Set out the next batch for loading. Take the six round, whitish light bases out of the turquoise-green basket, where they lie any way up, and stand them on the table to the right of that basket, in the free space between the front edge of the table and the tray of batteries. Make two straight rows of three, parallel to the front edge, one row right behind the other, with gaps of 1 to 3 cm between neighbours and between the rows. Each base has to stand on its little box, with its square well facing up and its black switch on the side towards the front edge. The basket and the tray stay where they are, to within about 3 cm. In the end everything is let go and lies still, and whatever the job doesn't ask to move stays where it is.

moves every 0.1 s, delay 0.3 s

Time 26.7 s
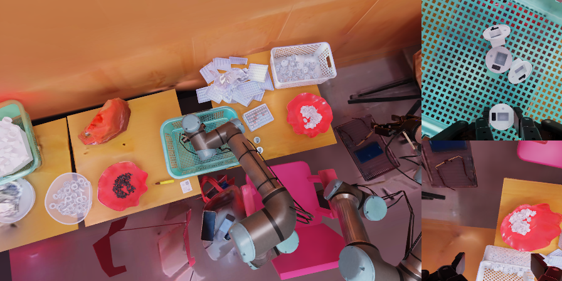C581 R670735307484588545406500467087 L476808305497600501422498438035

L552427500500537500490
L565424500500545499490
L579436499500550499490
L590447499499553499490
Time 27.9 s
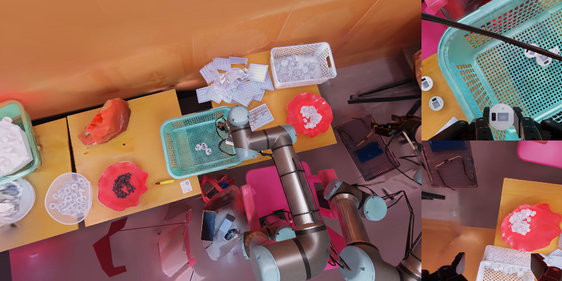C581 R670735307484588545406500467087 L521779304499600500403499526034

L589553497500555500490
L580567497501554500490
L566569497501547500490
L554568497501541500490
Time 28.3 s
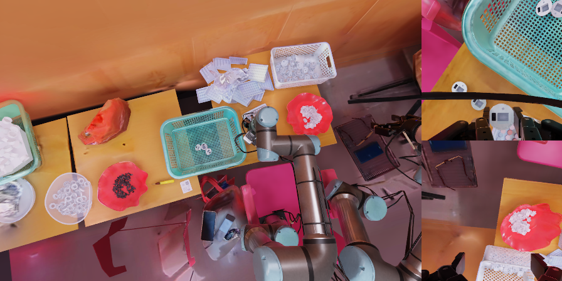C581 R670735307484588545406500467087 L548782304499600500425499566034

L537556497500529500490
L524545498500519500490
L514531498500511499490
L507522499500506499490
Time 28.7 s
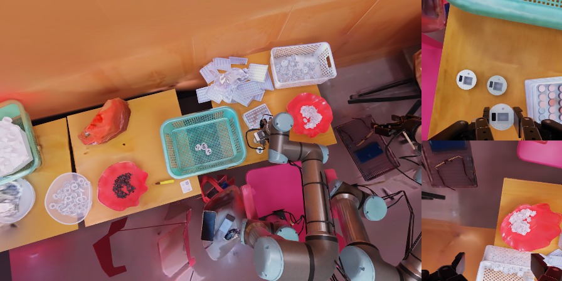C581 R670735307484588545406500467087 L567799303500600501463499593034

L504513499500503499490
L502508499
L502504499
L501502500
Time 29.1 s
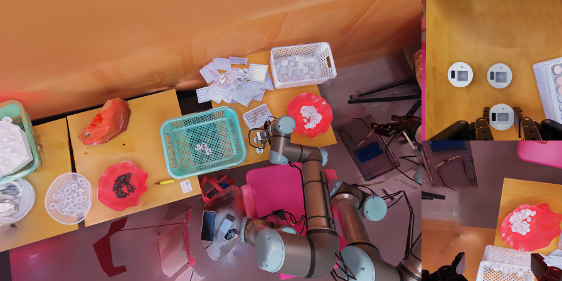C581 R670735307484588545406500467087 L571808303500600501475499597034

hold
hold
hold
hold
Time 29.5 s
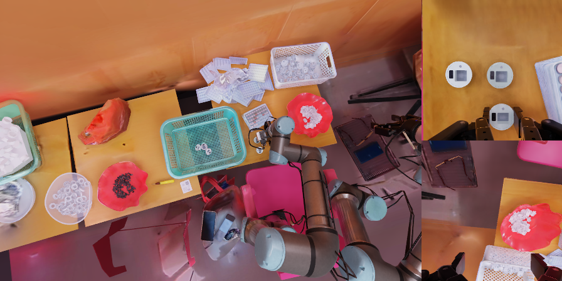C581 R670735307484588545406500467087 L572809303500600501475499597034

hold
L501500500500500500514
L501501500500500500508
L500501499500500500508
L500501499500500500508
L500497499500500500508
L500493499
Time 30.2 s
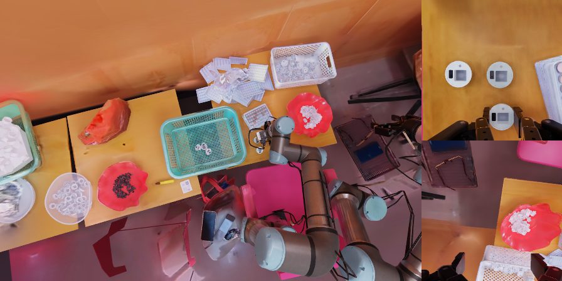C581 R670735307484588545406500467087 L572809303501600501476499597034

L496481499500496501500
L492470498500492501500
L478456496500480502500
L465446493500469503500
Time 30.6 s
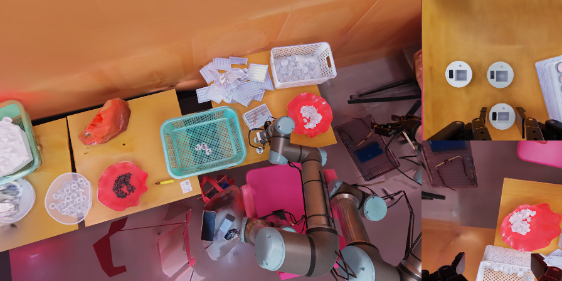C581 R670735307484588545406500467087 L572809303501600501476499597042

L450436489501454505500
L438430486502443506500
L427432483504435506500
L420436482505430507500
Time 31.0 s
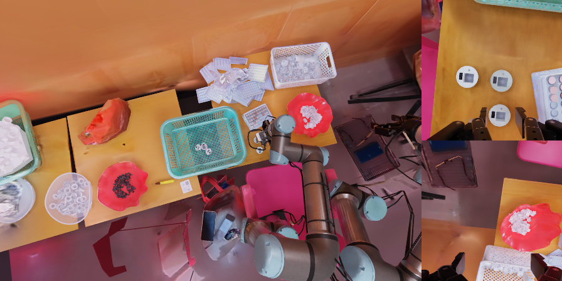C581 R670735307484588545406500467087 L568800302499600501462499593042

L412449480506428507500
L406462478507427507500
L402481477508427507500
L399497476509427506500
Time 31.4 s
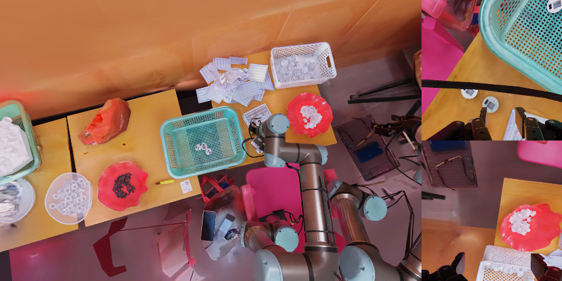C581 R670735307484588545406500467087 L551784299494600501422494562042

L400515477511427506500
L401529477512427506500
L408538478512431506505
L414543479512436506505
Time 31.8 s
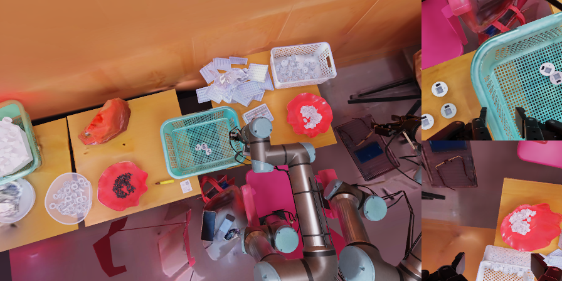C581 R670735307484588545406500467087 L528778294487599502401487506042

L431537483510448505505
L446531486508459504505
L465521490505473503500
L479513494503484502500
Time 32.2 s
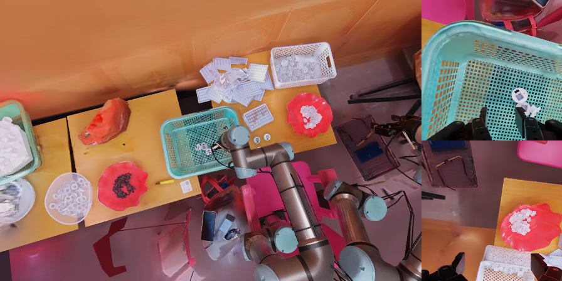C581 R670735307484588545406500467087 L508785290482598502412485455042

L488507496502491501500
L494504498501496501500
L497502498
L498501499
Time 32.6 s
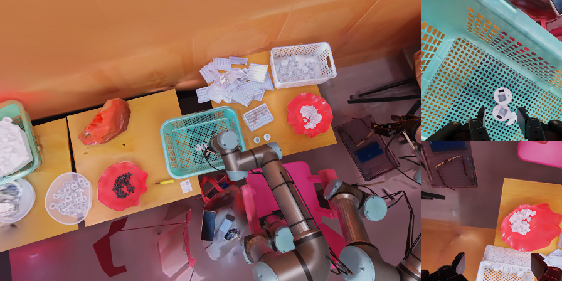C581 R670735307484588545406500467087 L496792287478597502432486428047

hold
hold
hold
L500507497500499500500
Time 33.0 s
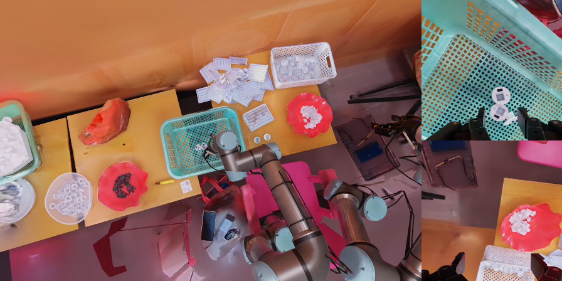C581 R670735307484588545406500467087 L495792287477597502434486426047

L500513495
L500527492499498500500
L500538490
L498541492
L496540493499498499500
L496532496
L497524497
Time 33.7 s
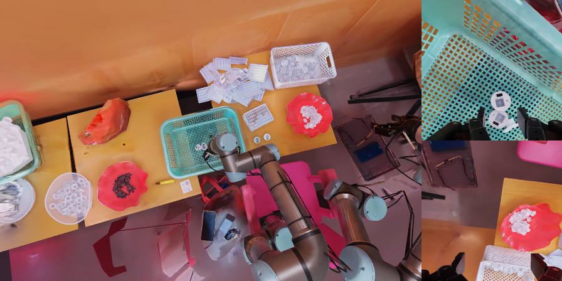C581 R670735307484588545406500467087 L495798285477597502435486426047

L498515499500499500460
L499509499500500500460
L500505500500500500460
L500503500
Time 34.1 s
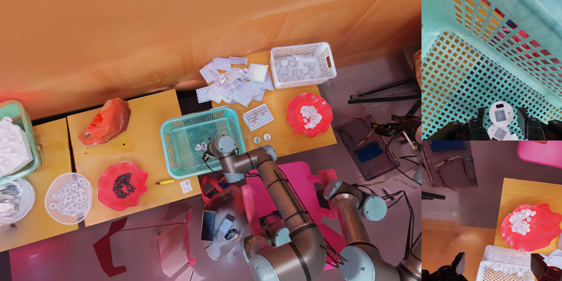C581 R670735307484588545406500467087 L494806284478597501436486425047

L500502500500500500461
L500502499500500500466
L500501499500500500466
L500501499500500500466
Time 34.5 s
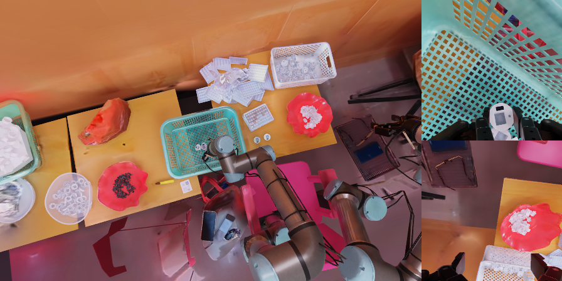C581 R670735307484588545406500467087 L494807284477597501436486425034

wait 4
L500497499
L500494499
L505482499498501499490
L508470500497502499490
L521454502494506498490
L533442503491509497490
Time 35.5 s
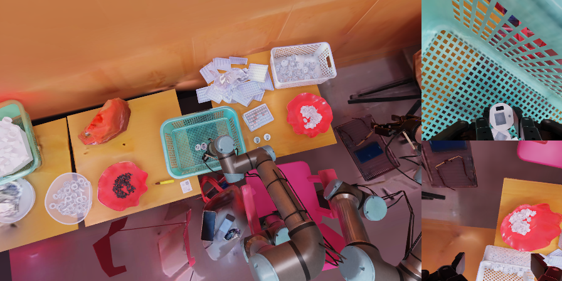C581 R670735307484588545406500467087 L494807284477597501436486425034

L548431503487513495490
L559424503484516493490
L569423503483518492490
L575424503482519490490
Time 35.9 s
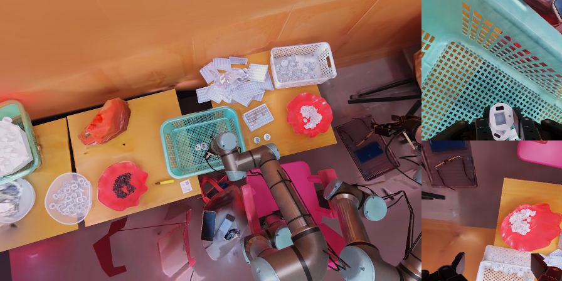C581 R670735307484588545406500467087 L498798284479598497433483428034

L583435504481520489490
L589446504481520489490
L595468505481520488490
L598487505482520488490
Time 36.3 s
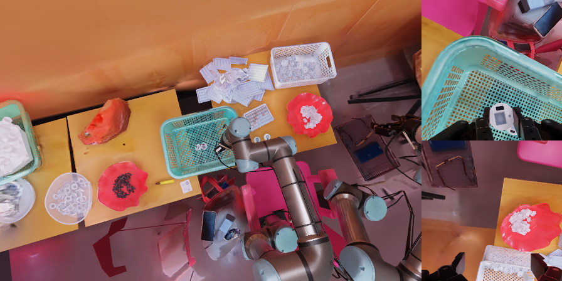C581 R670735307484588545406500467087 L513780285484598486422479441034

L595512505482520487490
L591532504482520486490
L585551504482519485490
L580565504483519484490
